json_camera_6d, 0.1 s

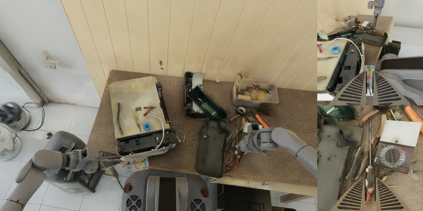R 457 237 1255, 1 31 95, 99 10 -4, 23. L -186 253 1060, 75 14 65, 23 86 -45, 14. Camera 1277, 1 -50 -87
{"right": {"position": [0.457, 0.237, 1.255], "rotation": [0.105, -0.947, 0.305, 0.994, 0.097, -0.044], "gripper": 0.023}, "left": {"position": [-0.186, 0.253, 1.060], "rotation": [0.619, -0.485, -0.617, 0.229, 0.864, -0.449], "gripper": 0.014}}

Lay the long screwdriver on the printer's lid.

{"right": {"position": [0.457, 0.238, 1.256], "rotation": [0.105, -0.947, 0.302, 0.994, 0.096, -0.046], "gripper": 0.024}, "left": {"position": [-0.186, 0.253, 1.060], "rotation": [0.620, -0.485, -0.617, 0.228, 0.864, -0.449], "gripper": 0.014}}
